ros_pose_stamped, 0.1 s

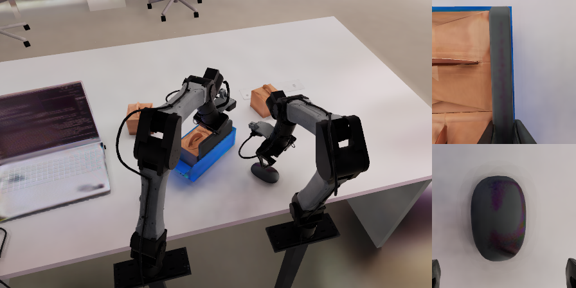R 239 -210 99, 13 10 -99, 58 -81 -1, 93. L 365 -53 141, 19 -28 -94, -81 -59 1, 13. Camera -430 149 938, 67 -17 -73, -25 -97 -1
right_pose: {position: {x: 0.2391, y: -0.2098, z: 0.0989}, orientation: {x: -0.949, y: -0.306, z: -0.077, w: 0.028}}
right_gripper: {position: 0.0931}
left_pose: {position: {x: 0.3648, y: -0.0532, z: 0.1413}, orientation: {x: 0.879, y: -0.445, z: 0.149, w: 0.082}}
left_gripper: {position: 0.0129}

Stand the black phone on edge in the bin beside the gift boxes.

right_gripper: {position: 0.0924}
left_pose: {position: {x: 0.3657, y: -0.0536, z: 0.1362}, orientation: {x: 0.878, y: -0.444, z: 0.156, w: 0.082}}
left_gripper: {position: 0.0000}
